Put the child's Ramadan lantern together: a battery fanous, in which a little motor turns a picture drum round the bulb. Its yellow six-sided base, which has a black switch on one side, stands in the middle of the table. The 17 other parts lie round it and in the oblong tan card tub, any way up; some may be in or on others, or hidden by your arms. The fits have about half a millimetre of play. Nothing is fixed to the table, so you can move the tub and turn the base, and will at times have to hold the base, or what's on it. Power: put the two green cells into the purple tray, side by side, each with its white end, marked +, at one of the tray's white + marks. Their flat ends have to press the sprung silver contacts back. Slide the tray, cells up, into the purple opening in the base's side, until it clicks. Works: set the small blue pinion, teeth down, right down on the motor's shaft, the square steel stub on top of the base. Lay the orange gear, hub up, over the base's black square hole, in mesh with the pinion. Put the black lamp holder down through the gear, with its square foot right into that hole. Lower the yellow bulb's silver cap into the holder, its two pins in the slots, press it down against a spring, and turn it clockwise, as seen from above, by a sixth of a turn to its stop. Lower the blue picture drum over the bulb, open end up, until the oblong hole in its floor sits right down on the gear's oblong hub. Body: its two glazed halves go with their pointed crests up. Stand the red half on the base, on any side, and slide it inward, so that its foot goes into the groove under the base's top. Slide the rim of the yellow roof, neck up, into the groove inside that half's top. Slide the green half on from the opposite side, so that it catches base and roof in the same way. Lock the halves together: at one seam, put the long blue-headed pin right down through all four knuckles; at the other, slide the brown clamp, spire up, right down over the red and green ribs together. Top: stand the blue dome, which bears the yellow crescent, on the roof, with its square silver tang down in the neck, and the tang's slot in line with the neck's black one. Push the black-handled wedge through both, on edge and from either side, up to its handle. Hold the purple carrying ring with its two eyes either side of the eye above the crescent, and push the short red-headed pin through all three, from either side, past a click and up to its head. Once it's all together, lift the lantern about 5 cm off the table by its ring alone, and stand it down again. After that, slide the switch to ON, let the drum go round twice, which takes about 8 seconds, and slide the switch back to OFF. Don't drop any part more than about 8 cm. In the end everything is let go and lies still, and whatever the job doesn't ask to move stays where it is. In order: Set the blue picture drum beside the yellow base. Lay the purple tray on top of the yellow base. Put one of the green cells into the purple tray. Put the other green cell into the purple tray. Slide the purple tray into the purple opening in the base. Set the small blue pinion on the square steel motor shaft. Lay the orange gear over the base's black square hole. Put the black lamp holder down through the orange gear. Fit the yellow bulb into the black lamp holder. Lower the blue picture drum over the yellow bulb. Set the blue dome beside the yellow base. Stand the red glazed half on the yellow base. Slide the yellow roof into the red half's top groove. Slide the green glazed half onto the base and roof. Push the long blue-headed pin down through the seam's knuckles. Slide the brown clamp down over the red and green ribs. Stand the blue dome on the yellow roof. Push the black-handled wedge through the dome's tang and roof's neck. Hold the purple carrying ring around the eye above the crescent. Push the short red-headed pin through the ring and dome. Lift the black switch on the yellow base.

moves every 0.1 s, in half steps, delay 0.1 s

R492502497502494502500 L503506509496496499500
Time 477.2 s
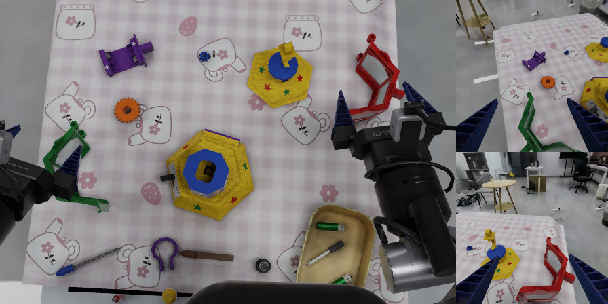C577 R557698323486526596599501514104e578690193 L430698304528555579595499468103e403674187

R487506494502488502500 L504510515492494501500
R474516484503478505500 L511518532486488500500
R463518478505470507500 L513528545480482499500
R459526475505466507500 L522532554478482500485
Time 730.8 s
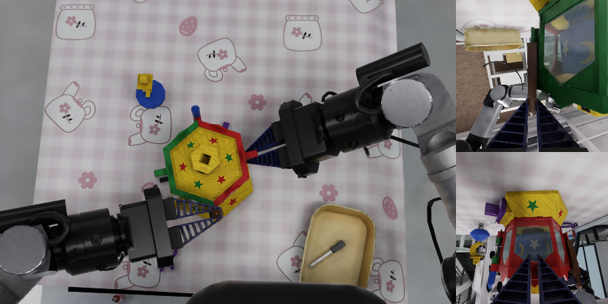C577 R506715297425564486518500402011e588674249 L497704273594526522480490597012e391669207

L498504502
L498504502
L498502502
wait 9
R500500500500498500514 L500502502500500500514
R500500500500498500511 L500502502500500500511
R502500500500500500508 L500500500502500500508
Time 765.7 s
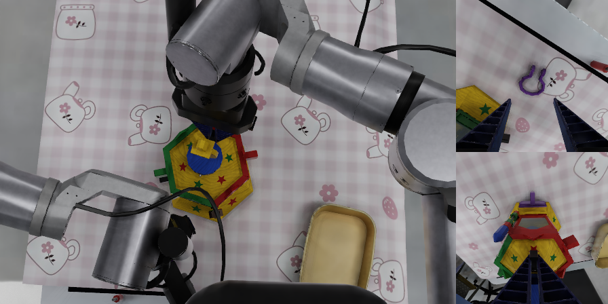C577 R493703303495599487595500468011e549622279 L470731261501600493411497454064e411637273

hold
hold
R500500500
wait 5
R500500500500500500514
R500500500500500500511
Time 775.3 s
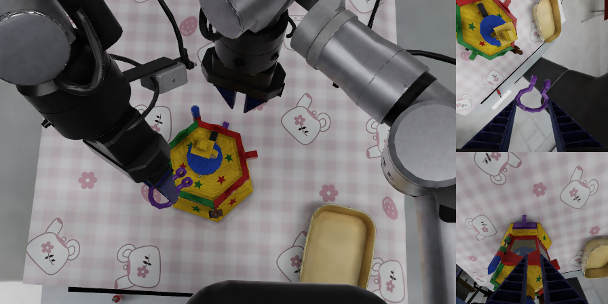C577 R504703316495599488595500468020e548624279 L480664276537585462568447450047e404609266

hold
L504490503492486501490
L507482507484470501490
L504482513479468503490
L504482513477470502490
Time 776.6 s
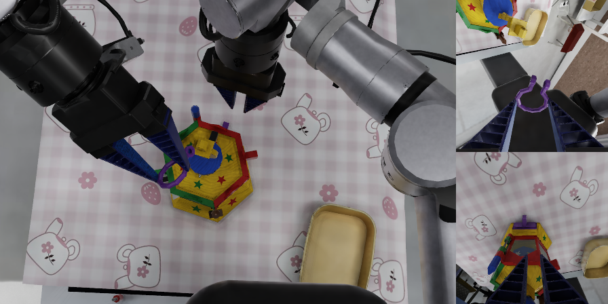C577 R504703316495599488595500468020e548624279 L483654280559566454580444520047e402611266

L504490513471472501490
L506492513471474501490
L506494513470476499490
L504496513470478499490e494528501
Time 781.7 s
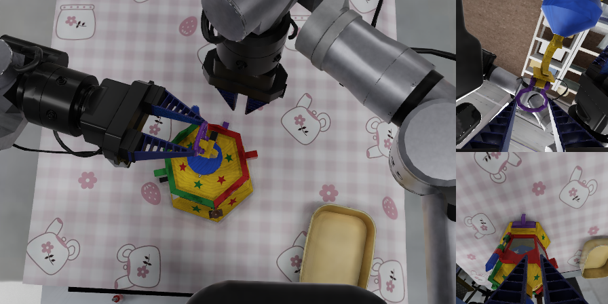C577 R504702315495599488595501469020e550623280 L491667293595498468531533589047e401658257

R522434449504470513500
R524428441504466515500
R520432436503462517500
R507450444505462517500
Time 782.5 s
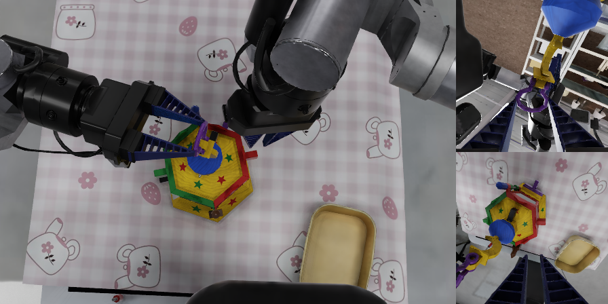C577 R509683295479597488596523518020e578613275 L491667293595498467531533589047e401658257

R472498459507468521500
R474498459508470524500
R476498460508470524500
R476498460508470524505
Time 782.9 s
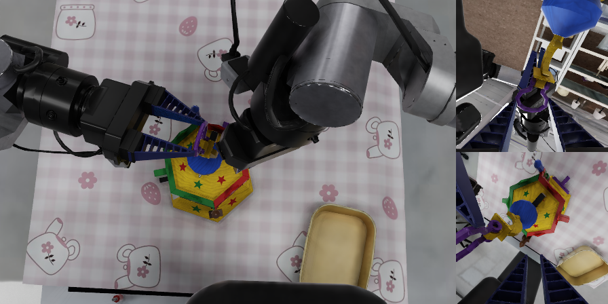C577 R503683286466593487583537542020e584618273 L491667293595498467531533589047e401658257

R476498460510472524505
R476500460512474524500
R476500458512472524500
R476498458514474525500
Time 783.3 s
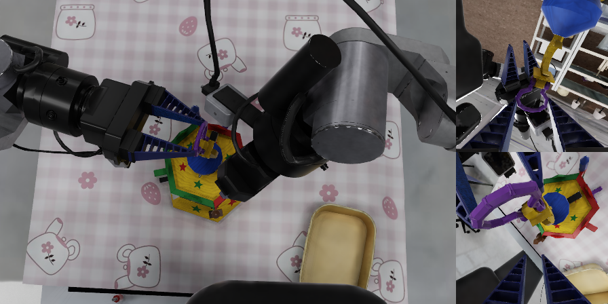C577 R498683278452587485565546561025e590622271 L491667293595498467531533589047e401658257

R476498460516476525500
R476498458516474525500
R476498458518476525500e525536484
R476498460520478526505e523538481
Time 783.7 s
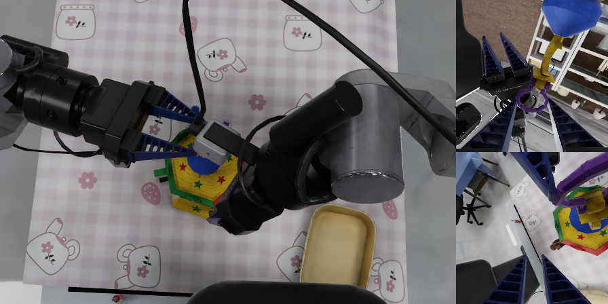C577 R492682270440579486543547577025e595627268 L491667293595498467531533589047e401658257

R476498458518476525505
R478498458521478524500
R478498460523480522500
R478502458523478522500
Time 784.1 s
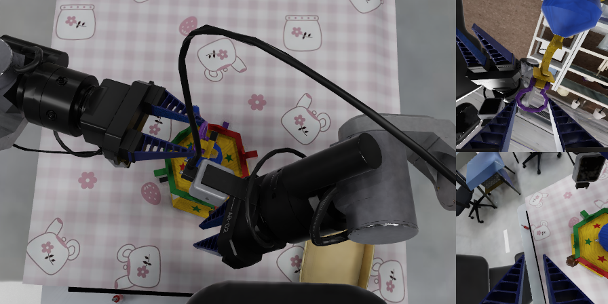C577 R487682262429569486521539590029e600634264 L491667293595498467531533589047e401658257

R476508460521480522500
R473532463518484515500
R469550467514486512500
R476542472507490507500
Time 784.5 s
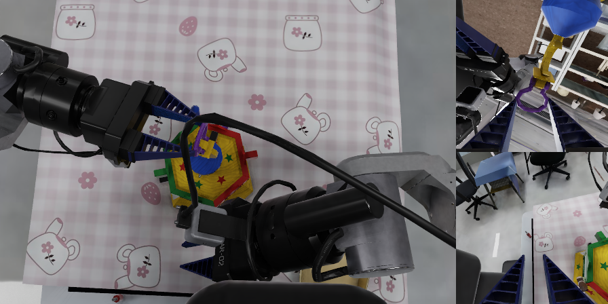C577 R481686255422561487503525597029e600641262 L491667293595498467531533589047e401658257

R477544478505494505500
R472554483507494507500e480562489
R471564477505494505500e478568484
R480544485
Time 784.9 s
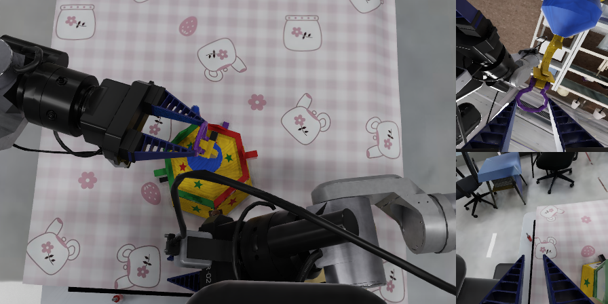C577 R476697251419558486497518598029e597652261 L491667293595498467531533589047e401658257

R480542485503496505500
R474556488507494505500
R471566479505494505500
R480544487504496503500
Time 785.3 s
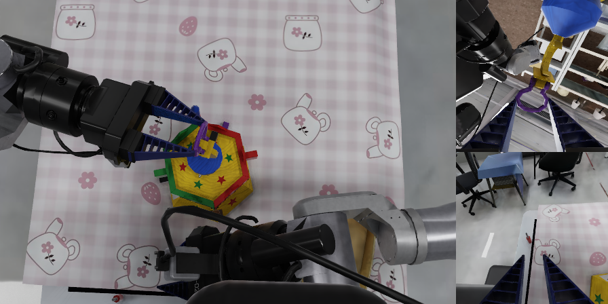C577 R470707248418555486492513599029e592661258 L491667293595498467531533589047e401658257

R482546485504496503500
R472554485507494505500
R471566479505494505500
R482546489506498503500e483532479
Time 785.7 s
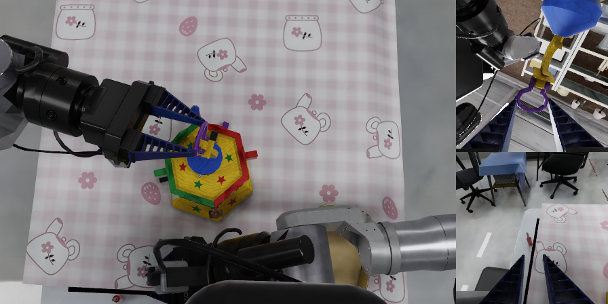C577 R465718245417553485488508599029e588669255 L491667293595498467531533589047e401658257

R486542488504498503500
R480540487505496505500
R483542489504496503500
R485534492
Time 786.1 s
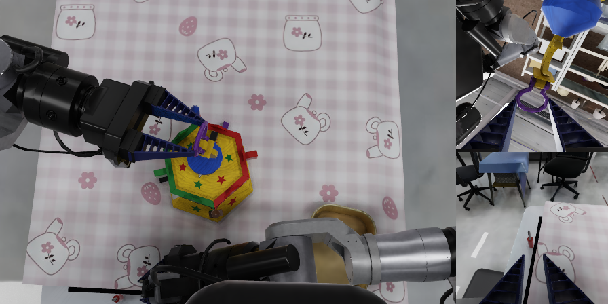C577 R461726243415551485485504599029e584674252 L491667293595498467531533589047e401658257

R489528494502498500500
R493518495
R495516495502498500500
R493514495
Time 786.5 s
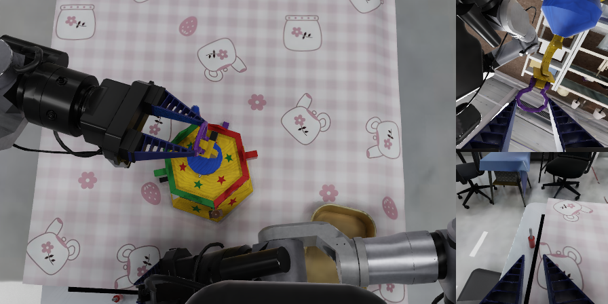C577 R458731242415551484483502599029e581676252 L491667293595498467531533589047e401658257

R495514495502500502500
R494512497
R495514495502498500500
R494510497
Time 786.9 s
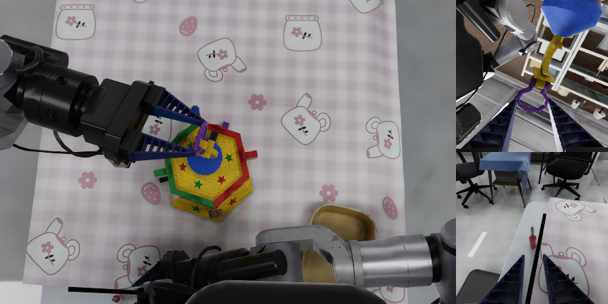C577 R457734241415550485482501598029e580677251 L491667293595498467531533589047e401658257

R498506500
hold
hold
hold
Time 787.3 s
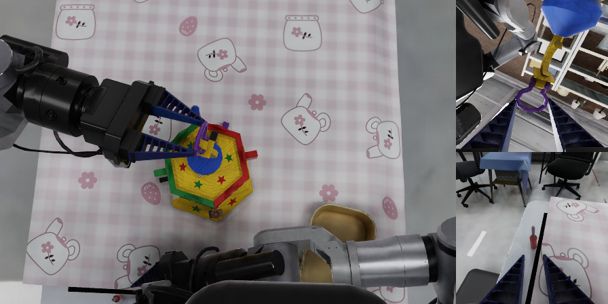C577 R457735241415550484482500598029e579678251 L491667293595498467531533589047e401658257

R492506499500496500500
R484510497500494500500
R480514499500494500500
R478514497
R482514497500496498500
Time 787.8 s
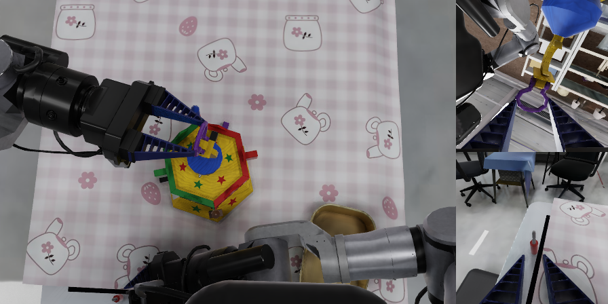C577 R453737240415550481478500598029e575677254 L491667293595498467531533589047e401658257

R486510498
R490508500
R490508498
R488508496
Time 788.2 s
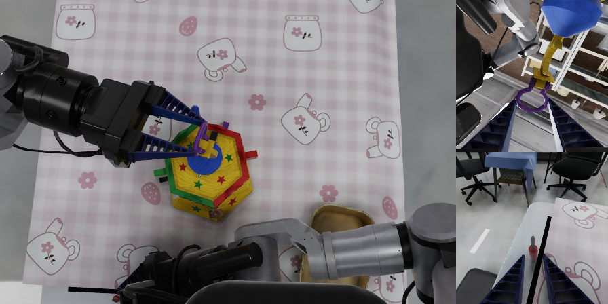C577 R450739240416550480477500597029e571677255 L491667293595498467531533589047e401658257

R488508496
R492506497
R494504499
R496502499
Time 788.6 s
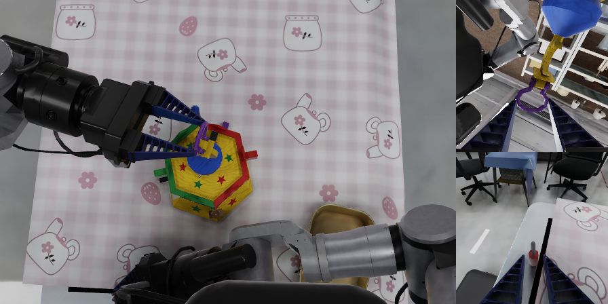C577 R448740239416550480477500597029e569678255 L491667293595498467531533589047e401658257

R500502498
R502502500500500500471
R500502500500500500471
R500500500500500500484
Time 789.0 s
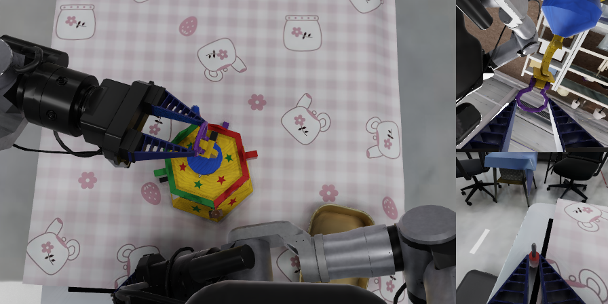C577 R447740239416550480477500597016e568678255 L491667293595498467531533589047e401658257

R502500500500500500489
R502500500500500500489
R502502500500500500489
hold
hold
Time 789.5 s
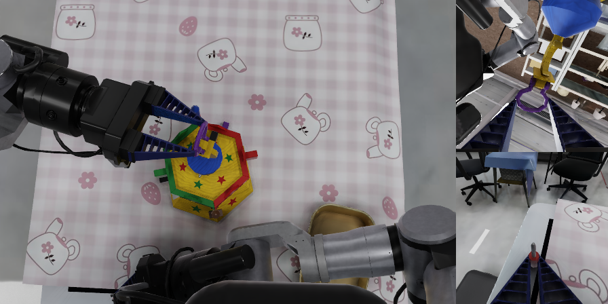C577 R447740239416550480476500597012e568678255 L491667293595498467531533589047e401658257

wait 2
R502492502
R502484500
R506456503498502500490
R512432504496504501490
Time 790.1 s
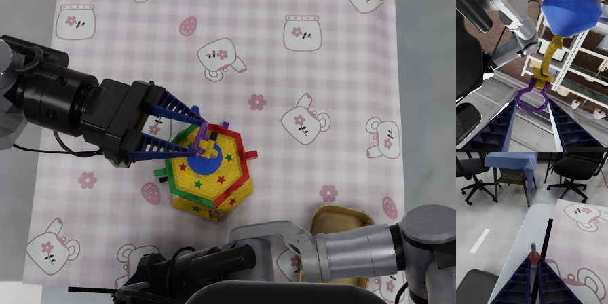C577 R448738239416551480477500597012e570678255 L491667293595498467531533589047e401658257

R521408507494506501490
R533398509490508500490
R537388512489508502490
R539386510490508500490
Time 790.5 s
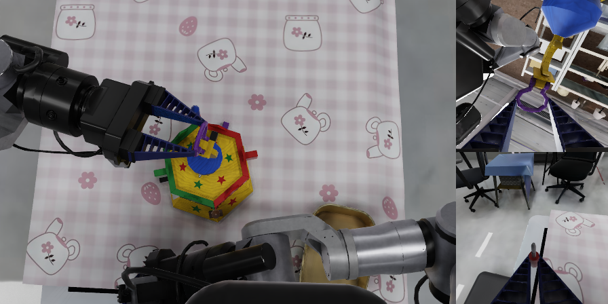C577 R455720241416550481482507598012e578673256 L491667293595498467531533589047e401658257

R539386510490508500490
R541386511490508500490
R541388513490510498490
R541388513490508500490e534452514
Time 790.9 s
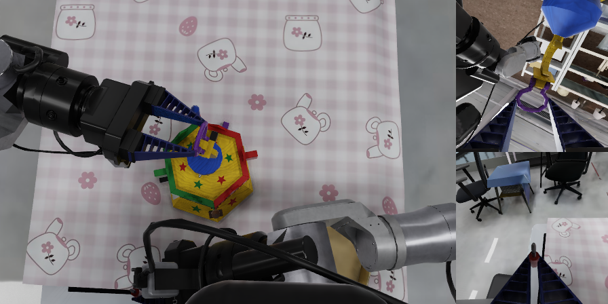C577 R464698243415550482489517598012e587664259 L491667293595498467531533589047e401658257

R539400512488508500490e533454507
R536412516486512500490
R529440519482516499490
R525468520476518498490
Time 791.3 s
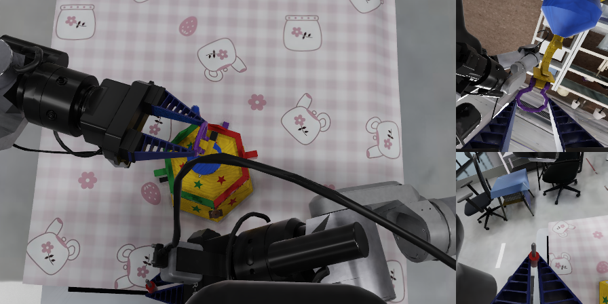C577 R472679245414549483498529596012e595655261 L491667293595498467531533589047e401658257

R521488520470518499490
R519496523468520499490
R520498526465520501490
R520498526467518503490
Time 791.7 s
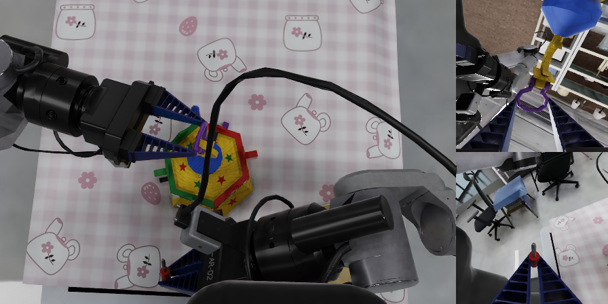C577 R476676249413546484510550586012e600653257 L491667293595498467531533589047e401658257

R520500527465518503490
R520498526465516503490
R522500528465516504490
R522500528465516504490
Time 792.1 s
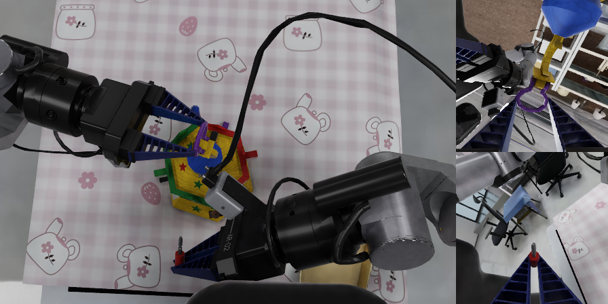C577 R480676254410540483518571568012e605654251 L491667293595498467531533589047e401658257

R522500528465514506490
R524500528464512508490e506532464
R526502530464512508490e501536466
R524498530464510512490
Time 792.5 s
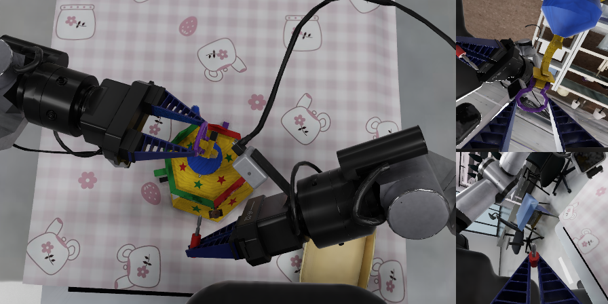C577 R485676258407532482520585548012e608657245 L491667293595498467531533589047e401658257

R521498532463508514490
R519500533465508515490
R496500538467506515490
R478500539471506516490
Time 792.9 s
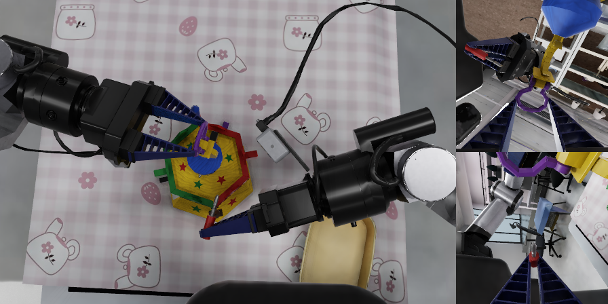C577 R489675265403515480511597520012e606665240 L491667293595498467531533589047e401658257

R477500527480502511490
R483502520487500506490
R483500520491500507490
R485500516493500505490
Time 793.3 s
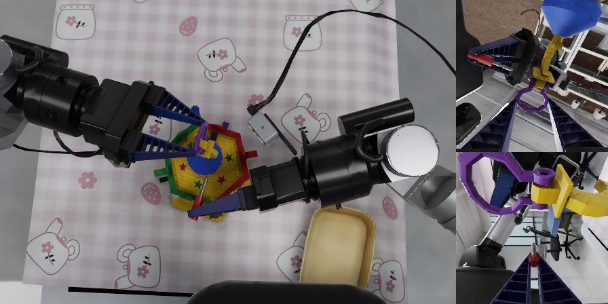C577 R485675270402506481505600507012e600670242 L491667293595498467531533589047e401658257

R488500514493500503490
R488498510495500503490
R491498509495500503490
R493498505
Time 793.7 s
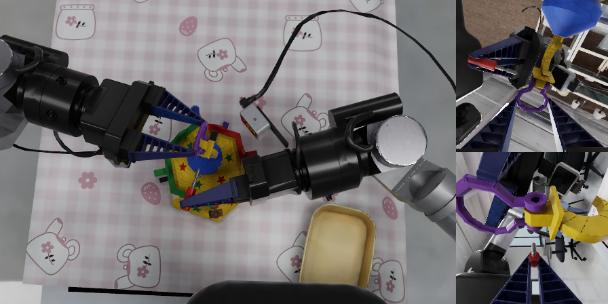C577 R482675274402502481501600502012e596672244 L491667293595498467531533589047e401658257

R497500508498500502490
R498500510
R498500510
R499498504
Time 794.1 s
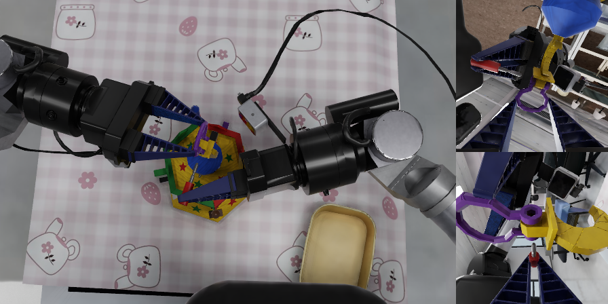C577 R481675276402501481501600500012e595673245 L491667293595498467531533589047e401658257

hold
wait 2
R501496504498500502490
R502496511
R504498515
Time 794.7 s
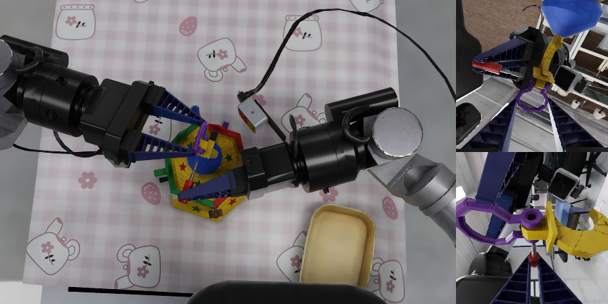C577 R482675276402500481500600499012e594673246 L491667293595498467531533589047e401658257

R503498517498500500490
R502498512
R502498511
R504498513
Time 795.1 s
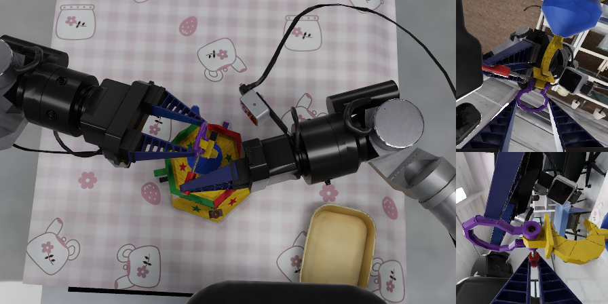C577 R482675279402500481500600499012e593672247 L491667293595498467531533589047e401658257

R502498511
R503500509
R503500507
R503500507
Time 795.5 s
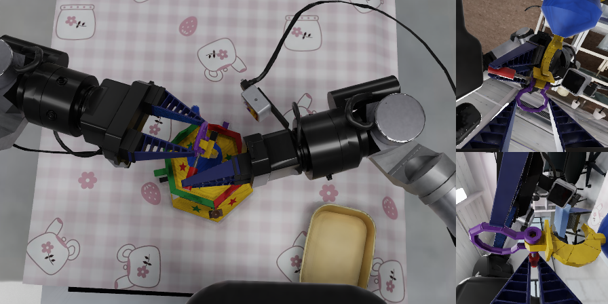C577 R483674280402500481500600498012e593672248 L491667293595498467531533589047e401658257

hold
hold
hold
R503500509
R506500515
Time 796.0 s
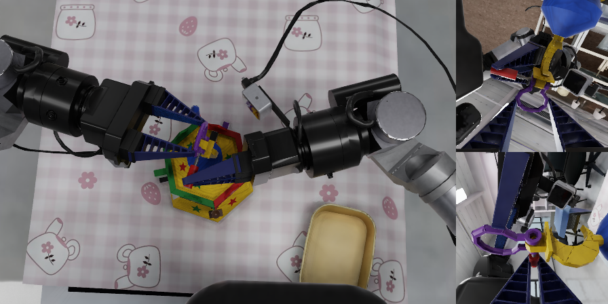C577 R483674281402500481500600498012e593672248 L491667293595498467531533589047e401658257

R504500515
R504500513
R504500513
R504500515
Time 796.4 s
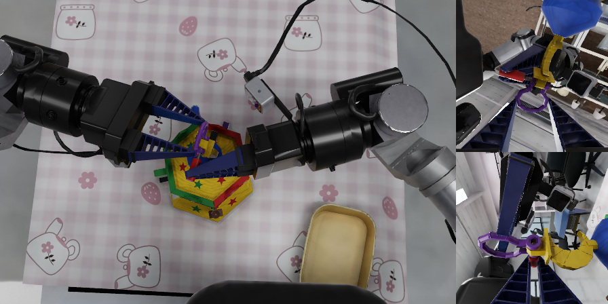C577 R484674284402500481500600498012e592671249 L491667293595498468531533589047e401658257

R504500513
R504500511
R501500506
R501500504
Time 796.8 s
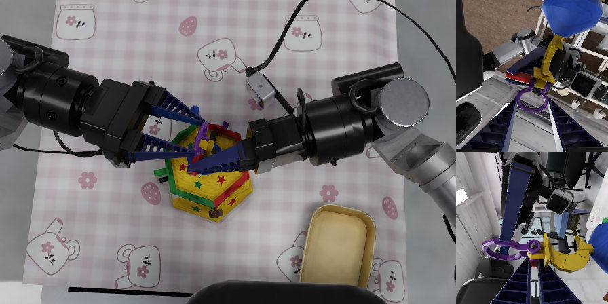C577 R485674286402500481500600498012e591671250 L491667293595498467531533589047e401658257

hold
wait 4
R500500500500500500514
R500500500500500500507
hold
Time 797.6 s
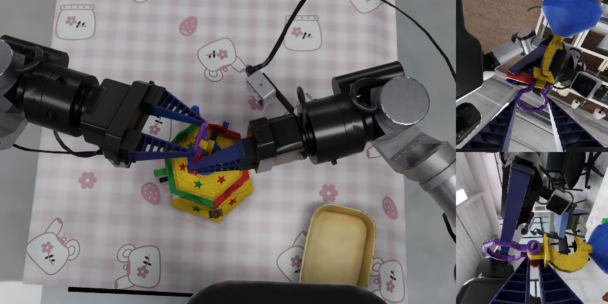C577 R485674286402500481500600498017e591671251 L491667293595498467531533589047e401659257

hold
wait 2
R506500501
R512500502
R535500508
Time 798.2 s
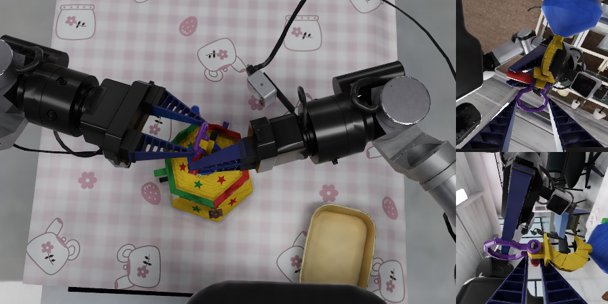C577 R485674286402500481500600498019e591671251 L491667293595498467531533589047e401659257

R555500511
R539502510
R531502507
R536502504
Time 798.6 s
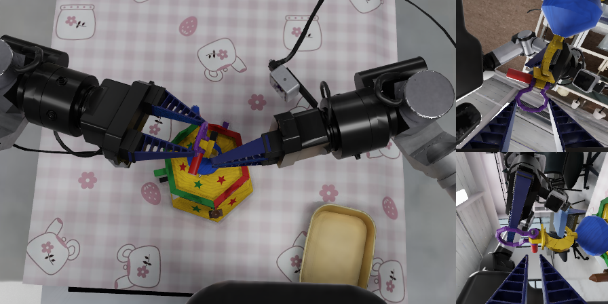C577 R493674288402500481500600499019e594669249 L491667293595498467531533589047e401659257

R537502510
R529500507
R523500506
R516502503
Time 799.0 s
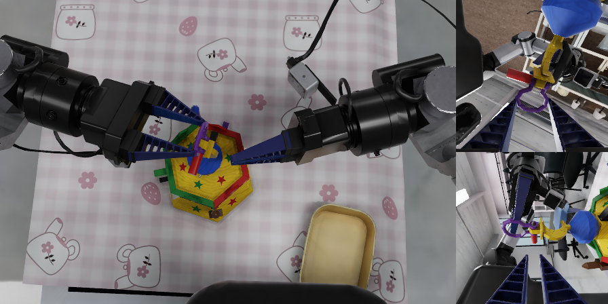C577 R500674289402500481500600499019e597668249 L491667293595498467531533589047e401659257

R514502502
R516500503
R515500505
R514500504
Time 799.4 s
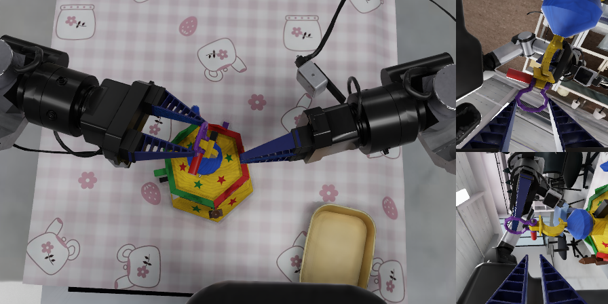C577 R503674289402500481500600498019e598667248 L491667293595498467531533589047e401659257

R514500502
R510500502
R504500501
hold
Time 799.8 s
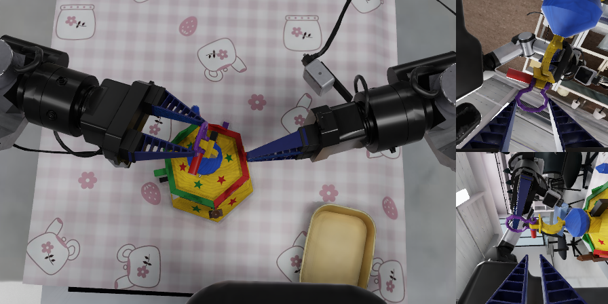C577 R505674290402500481500600498019e598667248 L491667293595498467531533589047e401659257

hold
L500498500
L500496500
L500488500
L500480500
L500470500
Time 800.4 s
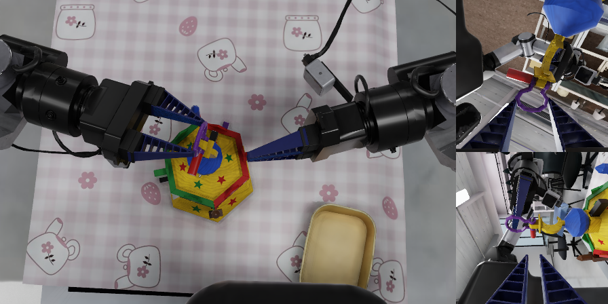C577 R505674290402500481500600498019e598667248 L491667293595498467531534589047e401658257

L502460500
L502446500e498498500
L504438501501502494490e500498500
L502444500501502492490
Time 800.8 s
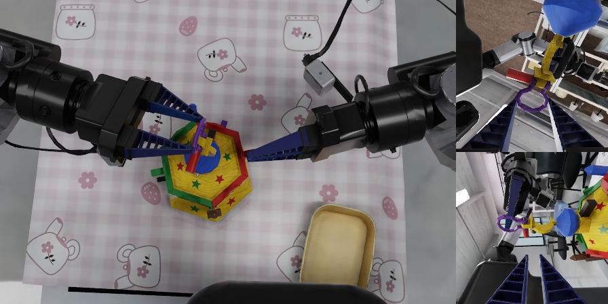C577 R505674290402500481500600498019e598667248 L491662293595500468530535589047e399656256

L502448500501500494490
L502454500
L502460498503502494490
L502472500
